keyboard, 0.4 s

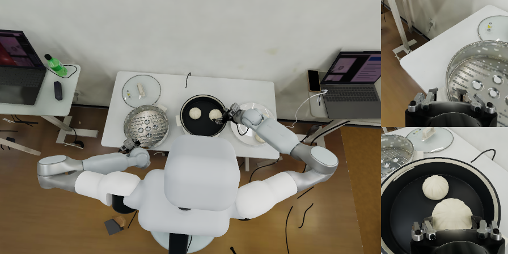R 172 1181 514, -51 77 40, 61 -1 79, 68. L -357 1243 359, -41 77 49, 76 0 65, 40. Camera 1359, 1 94 35, 100 -1 0

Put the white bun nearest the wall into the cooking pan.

R> a21 f25 s7 q2 x41
